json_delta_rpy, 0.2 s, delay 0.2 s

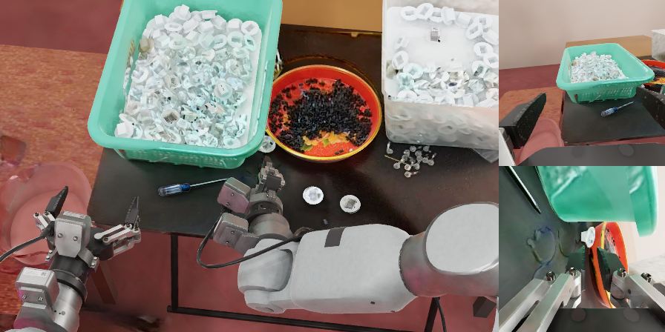R 695 -29 18, 91 -1 -42, 39 -34 86, 18. L 546 211 170, 96 -14 -25, -14 -99 0, 100. Camera 12 -14 1095, 53 1 -85, 2 -100 0

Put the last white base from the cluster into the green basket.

{"right": {"position": {"x": 5.3, "y": 0.8, "z": -2.7}, "grip": 0.17}}
